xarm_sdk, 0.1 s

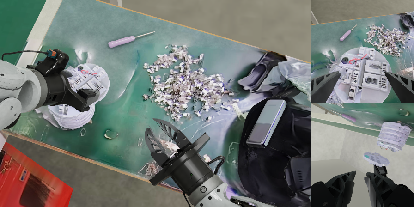R 429 33 148, 70 71 0, -69 68 -26, 21. L 502 198 157, 49 -38 -79, -49 -86 11, 74. Camera 101 -13 1062, 38 5 -92, 13 -99 0
right.set_servo_cartesian([429.4, 33.1, 147.8, -90.5, 75.1, -45.3])
right.set_gripper_position(226)
left.set_servo_cartesian([502.4, 197.8, 156.6, 172.3, -37.5, -25.1])
left.set_gripper_position(803)

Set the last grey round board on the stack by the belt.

right.set_servo_cartesian([422.5, 26.1, 149.8, -91.6, 75.1, -46.6])
right.set_gripper_position(229)
left.set_servo_cartesian([496.1, 230.1, 141.9, 179.5, -36.9, -29.4])
left.set_gripper_position(372)
